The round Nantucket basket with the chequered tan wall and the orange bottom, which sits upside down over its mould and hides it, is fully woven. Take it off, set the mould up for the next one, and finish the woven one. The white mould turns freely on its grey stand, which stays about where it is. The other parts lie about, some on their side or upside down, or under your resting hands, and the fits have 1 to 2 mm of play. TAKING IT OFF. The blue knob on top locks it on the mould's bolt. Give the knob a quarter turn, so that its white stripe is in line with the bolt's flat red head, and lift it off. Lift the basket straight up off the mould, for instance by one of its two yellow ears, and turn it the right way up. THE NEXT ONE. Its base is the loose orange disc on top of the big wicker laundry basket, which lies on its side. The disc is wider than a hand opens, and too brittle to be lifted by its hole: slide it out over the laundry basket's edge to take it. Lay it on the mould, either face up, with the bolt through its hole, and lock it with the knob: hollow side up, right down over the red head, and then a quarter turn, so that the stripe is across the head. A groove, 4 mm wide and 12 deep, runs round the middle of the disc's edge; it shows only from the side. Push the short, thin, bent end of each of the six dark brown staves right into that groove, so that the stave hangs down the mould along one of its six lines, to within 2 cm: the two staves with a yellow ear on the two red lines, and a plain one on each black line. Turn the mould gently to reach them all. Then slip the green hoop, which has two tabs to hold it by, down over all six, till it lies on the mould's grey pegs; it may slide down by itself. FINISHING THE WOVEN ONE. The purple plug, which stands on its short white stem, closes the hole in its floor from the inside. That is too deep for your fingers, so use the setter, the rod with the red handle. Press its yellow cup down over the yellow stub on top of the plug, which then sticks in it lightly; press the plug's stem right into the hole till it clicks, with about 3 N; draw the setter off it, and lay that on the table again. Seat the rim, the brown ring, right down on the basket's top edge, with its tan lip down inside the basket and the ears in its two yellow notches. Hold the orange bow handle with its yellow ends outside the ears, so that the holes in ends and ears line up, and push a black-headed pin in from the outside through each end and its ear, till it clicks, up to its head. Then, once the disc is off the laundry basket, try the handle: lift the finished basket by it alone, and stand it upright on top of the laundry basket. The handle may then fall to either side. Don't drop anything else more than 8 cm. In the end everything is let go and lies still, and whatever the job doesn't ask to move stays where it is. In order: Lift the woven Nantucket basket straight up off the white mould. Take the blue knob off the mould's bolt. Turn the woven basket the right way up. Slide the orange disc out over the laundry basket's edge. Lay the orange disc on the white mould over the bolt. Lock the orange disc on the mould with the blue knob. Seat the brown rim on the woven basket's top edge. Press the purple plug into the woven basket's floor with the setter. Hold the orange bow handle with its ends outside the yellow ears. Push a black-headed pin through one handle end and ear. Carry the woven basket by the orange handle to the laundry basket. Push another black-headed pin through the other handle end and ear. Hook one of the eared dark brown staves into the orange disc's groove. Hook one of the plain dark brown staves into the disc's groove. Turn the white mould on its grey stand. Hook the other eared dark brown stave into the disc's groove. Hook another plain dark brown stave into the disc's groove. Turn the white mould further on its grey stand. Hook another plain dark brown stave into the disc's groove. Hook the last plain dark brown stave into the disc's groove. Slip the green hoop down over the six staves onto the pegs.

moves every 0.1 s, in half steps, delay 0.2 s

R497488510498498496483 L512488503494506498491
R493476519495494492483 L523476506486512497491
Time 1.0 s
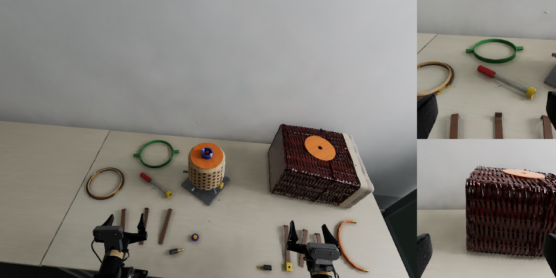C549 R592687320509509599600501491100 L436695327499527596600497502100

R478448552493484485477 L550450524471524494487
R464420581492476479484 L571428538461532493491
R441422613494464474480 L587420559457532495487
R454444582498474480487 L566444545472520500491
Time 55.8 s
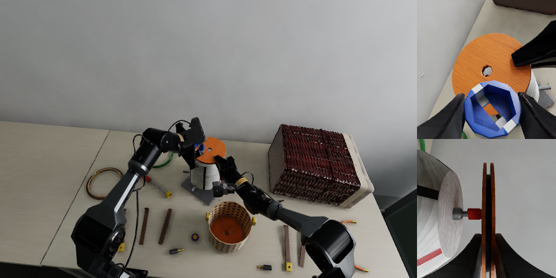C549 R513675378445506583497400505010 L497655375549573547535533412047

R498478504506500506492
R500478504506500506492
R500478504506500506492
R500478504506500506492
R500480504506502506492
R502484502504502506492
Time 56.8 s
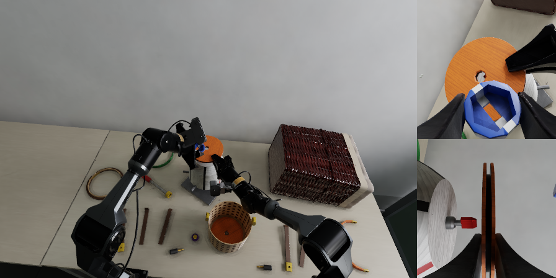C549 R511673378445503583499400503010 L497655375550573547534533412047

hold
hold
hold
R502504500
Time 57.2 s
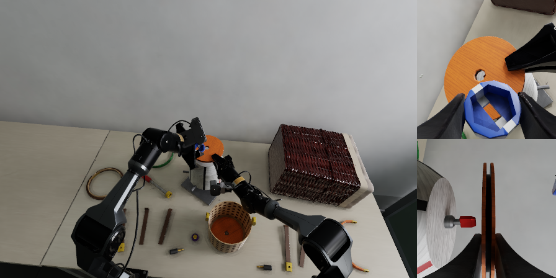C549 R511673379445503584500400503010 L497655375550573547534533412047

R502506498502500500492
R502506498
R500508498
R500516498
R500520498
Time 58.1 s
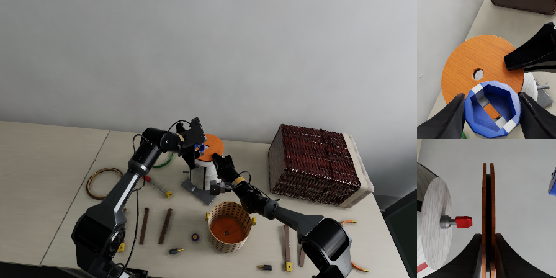C549 R511673379445500584501400501010 L497655375550573547534533412047

R500530496
R500528496
R500530496
R502530496
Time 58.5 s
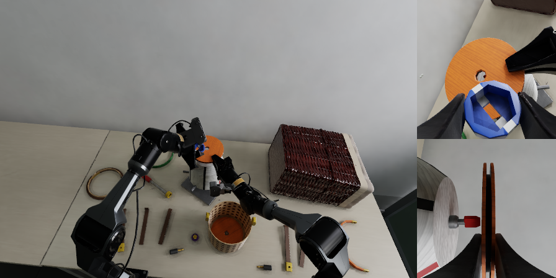C549 R511675379445501584501400501010 L497655375550573547534533412047

R502528496
R500532496
R500538496496498496492
R500538496496498494492
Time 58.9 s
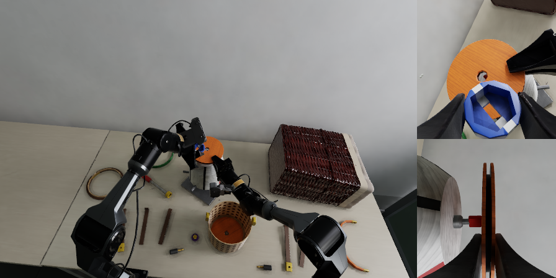C549 R511676379446499584501400500010 L497655375550573547534533412047

R500538496494498494492
R500540498492498495492
R500540498491498493492
R500540496491498493492
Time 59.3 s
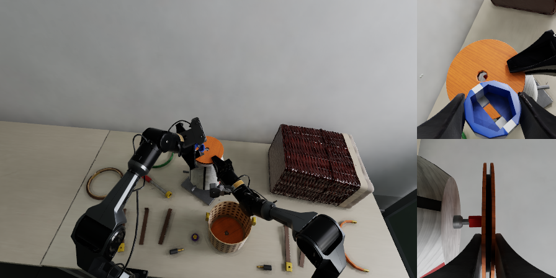C549 R511677379446497584502400498010 L497655375550573547534533412047

R500538498491498493492
R500538498491498493492
R500540496491498493492
R502540498491498493492
R500500500500500500492
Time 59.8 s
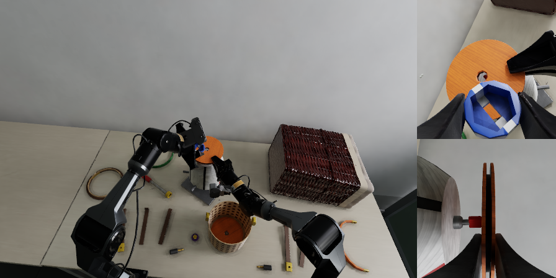C549 R511677379445497584502400497010 L497655375550573547534533412047

R500500500500500500492
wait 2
R500498500
R502496500496500500492
R502490500494500498492
R504486500492500499492
R504486500494500498492
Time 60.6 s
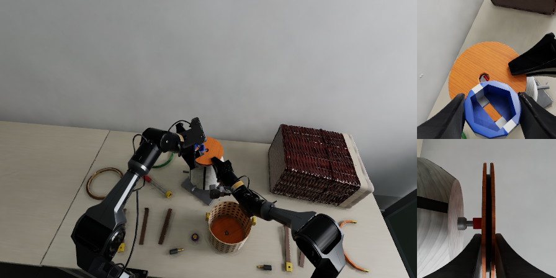C549 R511678378445498583501400498010 L497655375550573547534533412047

R502484500494500498492
R502476500
R502466500
R502456500507500507492
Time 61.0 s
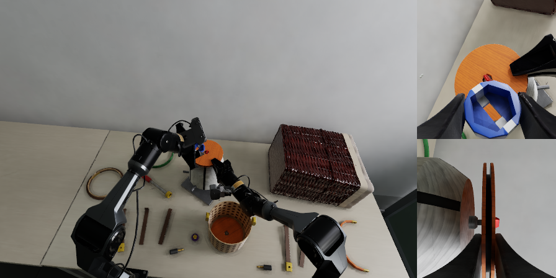C549 R511681378445506583497400505010 L497655375550573547534533412047

R502456502509500507492
R502460502509500507492
R500464502509500507492
R500470500511500507492
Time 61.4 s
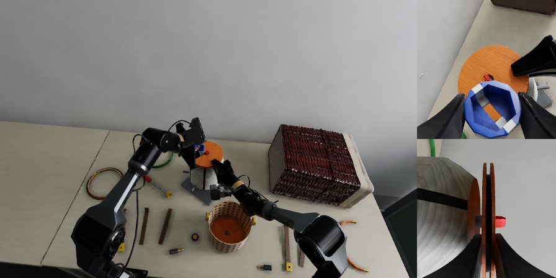C549 R511682378445508583496400507010 L497655375550573547534533412047

R500472500511500507492
R500478500511500507492
R500484500509500507492
R500486502508500505492
R500490502506500506492
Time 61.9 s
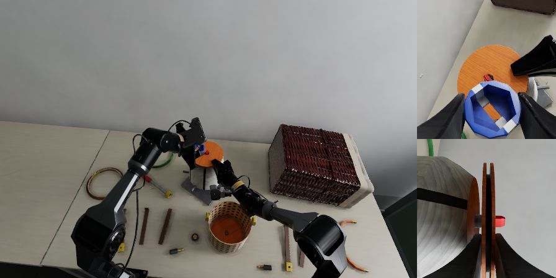C549 R511682378445506583497400506010 L497655375550573547534533412047

R500496500506500506492
R502494500504500506492
R502492500504500504492
R502494500
